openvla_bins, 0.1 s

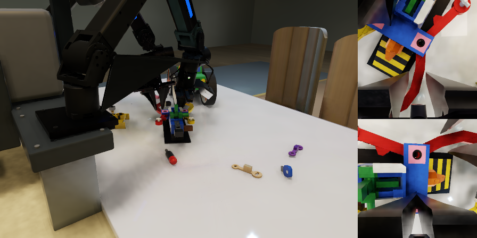R 4 -41 915, -18 82 55, -12 -57 81, 0. L -73 -45 956, 18 97 14, -82 22 -53, 26. Camera 383, 0 -93 -37

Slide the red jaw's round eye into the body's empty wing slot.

128 128 128 128 128 128 0 128 128 128 129 129 128 77
